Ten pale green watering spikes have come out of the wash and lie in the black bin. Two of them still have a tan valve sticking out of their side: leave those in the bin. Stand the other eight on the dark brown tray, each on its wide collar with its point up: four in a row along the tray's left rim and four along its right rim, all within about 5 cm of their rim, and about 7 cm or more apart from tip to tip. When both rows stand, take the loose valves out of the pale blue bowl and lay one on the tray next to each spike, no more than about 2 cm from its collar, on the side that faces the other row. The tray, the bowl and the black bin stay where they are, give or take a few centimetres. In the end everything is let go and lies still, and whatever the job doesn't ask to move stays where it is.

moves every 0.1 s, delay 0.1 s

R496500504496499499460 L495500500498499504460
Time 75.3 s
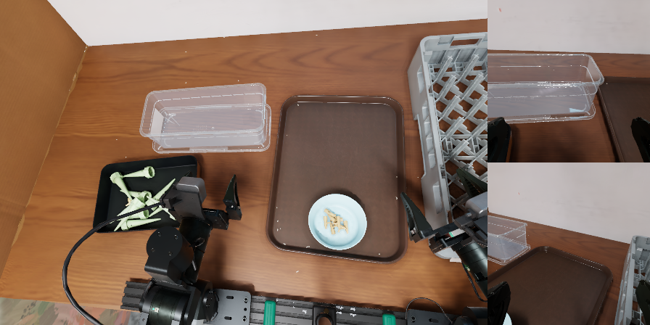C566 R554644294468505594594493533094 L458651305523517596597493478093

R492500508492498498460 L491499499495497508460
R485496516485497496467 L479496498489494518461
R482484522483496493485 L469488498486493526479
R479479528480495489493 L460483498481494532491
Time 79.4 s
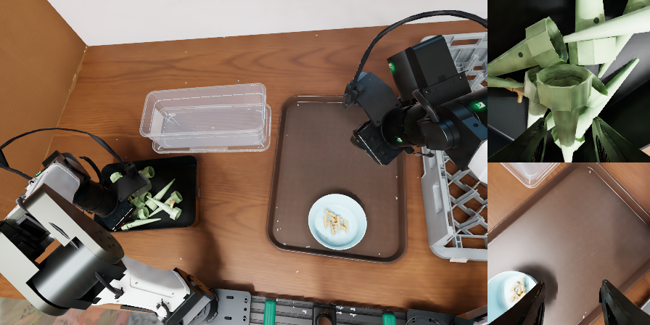C566 R530645317469587539577498564040 L395684298502600498573497432034

hold
hold
R495499496502504503500 L501501501500500500477
R490498493504507505500 L501501501500500500477
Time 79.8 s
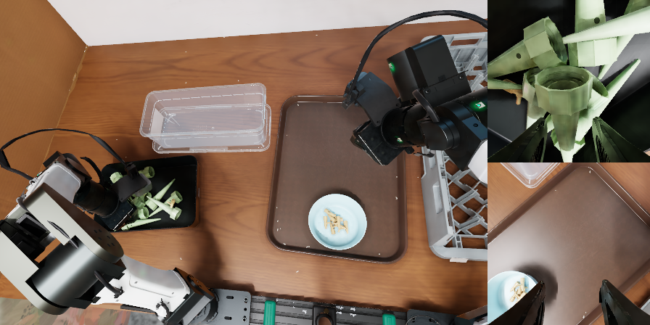C566 R529645318469586540577498564040 L395684298502600498573497432021

R485498486505512510500 L497491507501500501489
R484499480505517514500 L494481513502500502500
R483499478505520518500 L499461511502500502500
R483500478504522521500 L504445509501500501500
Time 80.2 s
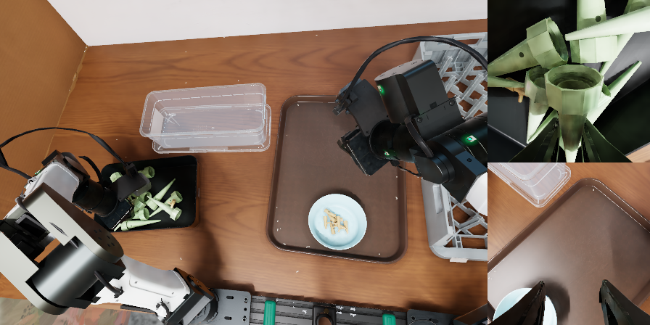C566 R521643315463577552582502557040 L395681298503600496573495432015

R486503480502522524500 L522443511504486499506
R488504482500522526500 L533444519508471500500
R489506482498520527490 L550450521508458496500
R488506482497518528490 L559454523507450492500
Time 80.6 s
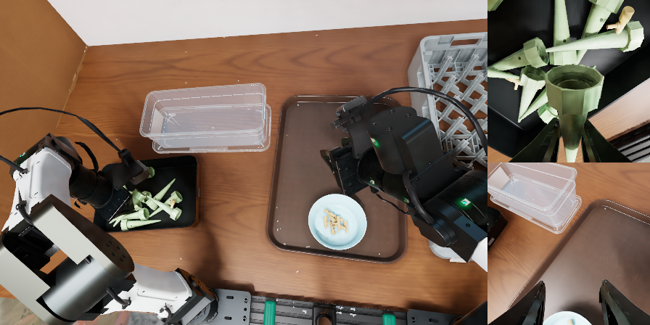C566 R514641310454562564588520543035 L407667299509600496582490444015

R485507480496516528495 L564456524504445490500
R482508479495515529500 L566457524501443488500
R482510480494514529500 L569459523497442487500
R485512482493514529500 L571461522494441486500
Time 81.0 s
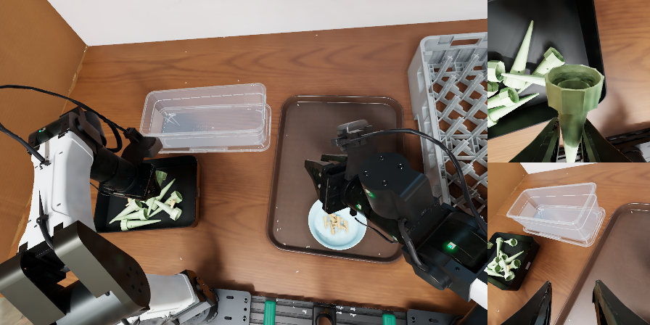C566 R504640304444545570581546535031 L429657304521598500597480488015

R488513485491512529500 L572465520490442486500
R490514487490511530500 L571467519487442485500
R491516489489509529500 L571471517483443486500
R492520490487507527500 L571474516478444486500
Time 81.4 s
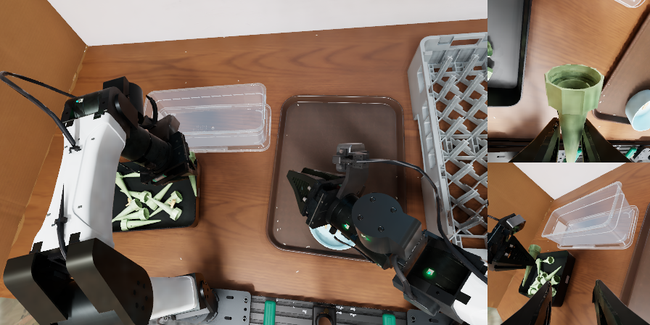C566 R497639299437526573563572528031 L452649309533594502588469537015

R494519495487506524500 L572479515473446487500
R496516500488505522500 L572483515469447489500
R501513507491503514500 L569484513468450491500
R504512512493502506500 L566485512468453493500
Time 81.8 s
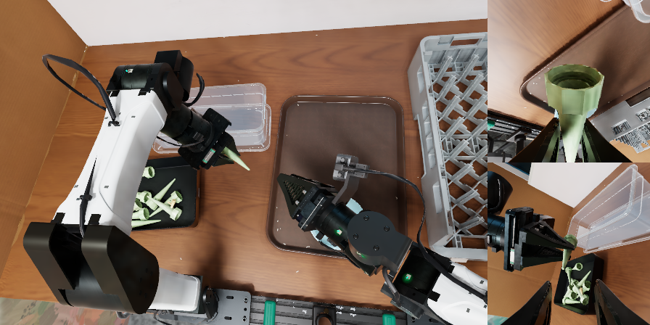C566 R493641300434517574544587520031 L476646313544590494558477578015

R505509508495501503500 L549486509474463496500
R504504504497500502500 L536487507479471498500
R502499501 L519489504487481499500
R502499501 L510490502493488499500
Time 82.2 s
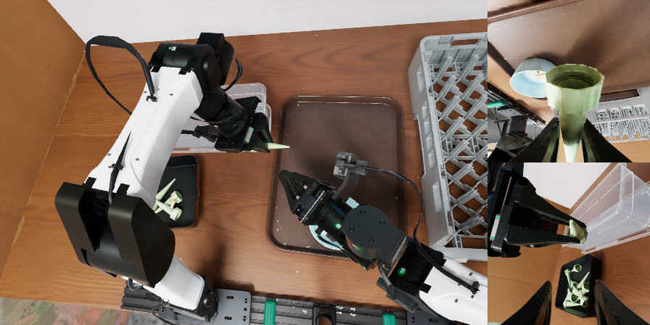C566 R494643302436519574544588516031 L489645316549586487531496595015

R502498501 L505491501497493500500
R502498501 L504491501499496500500
R501498500 L504492502
L504492502
